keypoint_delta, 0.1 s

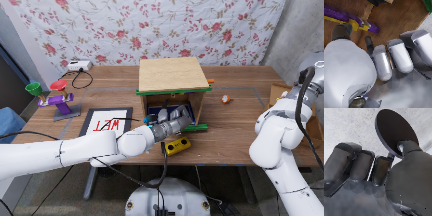R 481 267 406, 83 41 38, -35 91 -21, 6, tips -51 -156 224, -52 -168 226, -20 -142 134, -1 -145 130, 17 -145 120. L 44 443 442, 8 -34 94, 97 24 0, 35, tips -77 146 216, -78 192 217, -35 150 115, -16 152 116, 7 157 113. Camera 609, -1 74 68, 100 1 0

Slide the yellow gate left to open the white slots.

R515507507501518482502506485t500500500i500500500 L500500500496499500504501500t500500500i500501500
